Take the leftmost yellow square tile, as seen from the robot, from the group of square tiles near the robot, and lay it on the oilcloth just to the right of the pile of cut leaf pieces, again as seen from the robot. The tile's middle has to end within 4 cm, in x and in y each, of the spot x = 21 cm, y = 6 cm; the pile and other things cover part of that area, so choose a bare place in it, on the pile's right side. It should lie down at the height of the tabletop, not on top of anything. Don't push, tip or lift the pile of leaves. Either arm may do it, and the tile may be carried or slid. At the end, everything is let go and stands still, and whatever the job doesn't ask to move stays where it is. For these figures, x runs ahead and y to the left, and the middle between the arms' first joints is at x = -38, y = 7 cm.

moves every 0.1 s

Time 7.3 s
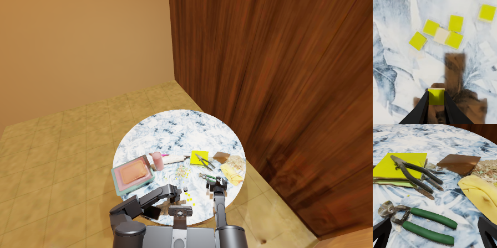C546 R548789384503536593600501496099e555786264 L479804354530595508524501403017e391759321

L504497496
L504497496
L503498497
L502499498
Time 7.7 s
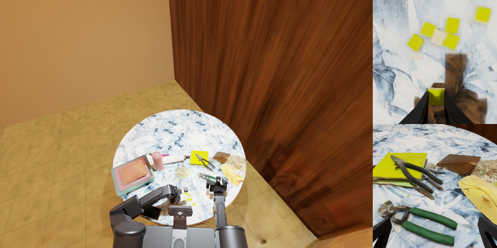C546 R548789384503536593600501496099e555786264 L480803354530595508523501403017e391759321

L502499499
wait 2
L503497514500497499500
L506495529500493499500
L504495540501491501500
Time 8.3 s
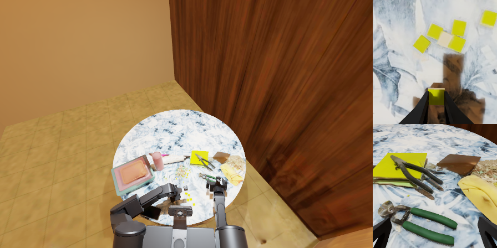C546 R548789384503536593600501496099e555786264 L480803358530595509527500404017e392758323

L507493545501490500500e515490526
L507494544500490500500e514488527
L503497542501492502500
L506500539499491501500
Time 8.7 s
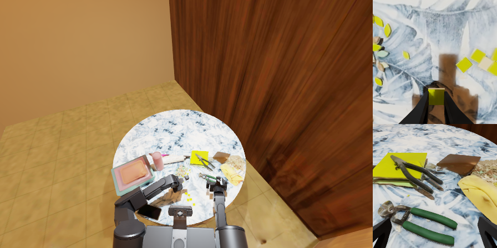C546 R548789384503536593600501496099e555786264 L482800372529595513537501407017e397754331

L507500539499491500500
L506498542500490500500
L505496544500489500500e517486523
L506498543500490500500e519485524
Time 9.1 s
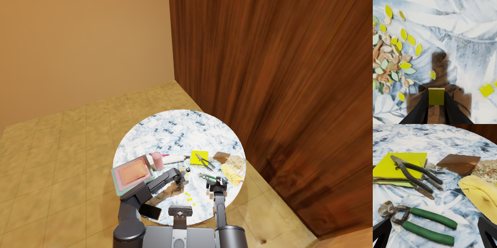C546 R548789384503536593600501496099e555786264 L486799387528595516549500413017e405752338

L503499542500492502500
L505503539499491501500
L506503539499490501500
L505501540499490501500
